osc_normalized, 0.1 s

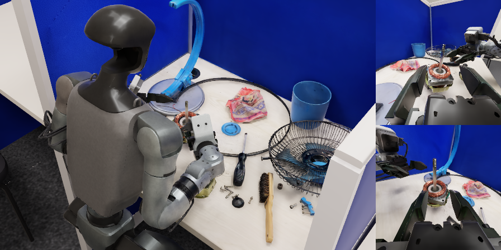R 235 -29 115, 54 83 -14, 84 -53 5, 41. L 224 74 130, 48 -87 5, -88 -48 0, 66. Camera -477 -667 992, 54 50 -67, 68 -73 0

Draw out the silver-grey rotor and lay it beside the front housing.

[-0.001, -0.003, 0.000, 0.000, 0.000, 0.000, 0.02, 0.000, 0.000, 0.000, 0.000, 0.000, 0.000, -0.61]
